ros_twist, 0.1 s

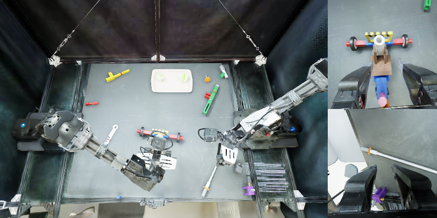R -170 -246 115, -37 31 -88, 84 -29 -46, 25. L -110 -2 112, 70 -13 -70, -18 -98 1, 49. Camera -319 -5 974, 41 -2 -91, -2 -100 2

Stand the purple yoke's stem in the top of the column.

right_twist: {linear: {x: -0.015, y: -0.013, z: 0.010}, angular: {x: -0.37, y: -0.11, z: 0.02}}
right_gripper: {position: 0.025}
left_twist: {linear: {x: -0.030, y: -0.038, z: 0.036}, angular: {x: -0.10, y: -0.11, z: -0.36}}
left_gripper: {position: 0.049}
